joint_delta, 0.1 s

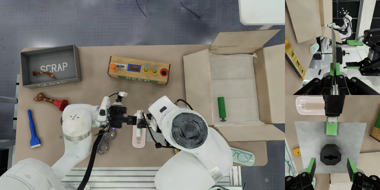R joints 32 -6 5 -116 0 110 -47, 419 -88 202, 0 2 -100, 100 -7 0, 68. L joints -20 10 -3 -134 -105 100 58, 422 -27 161, -8 -100 1, 1 1 100, 5. Camera 445 -2 904, 11 1 -99, 1 -100 -1

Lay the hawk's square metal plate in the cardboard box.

R500500500489502513500500 L500500500500500500500495
